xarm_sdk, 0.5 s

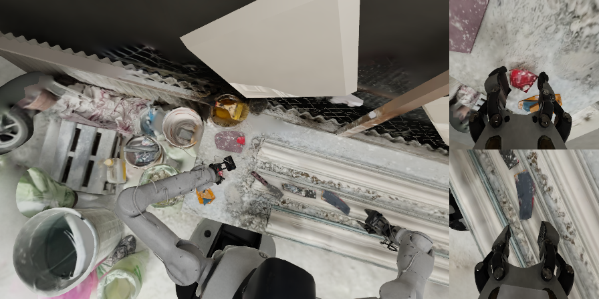R 441 -425 118, 16 64 -76, 96 -28 -3, 58. L 358 283 45, 27 -22 -94, -65 -76 -1, 58. Camera 287 221 1438, 14 6 -99, 41 -91 0
right.set_servo_cartesian([440.8, -425.3, 117.8, -177.6, -40.9, 72.4])
right.set_gripper_position(413)
left.set_servo_cartesian([357.9, 283.5, 45.0, -179.3, -20.2, -41.0])
left.set_gripper_position(410)

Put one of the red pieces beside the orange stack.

right.set_servo_cartesian([440.9, -425.4, 117.9, -177.7, -40.9, 72.4])
right.set_gripper_position(420)
left.set_servo_cartesian([336.3, 287.9, 11.8, -180.1, -20.0, -40.5])
left.set_gripper_position(122)
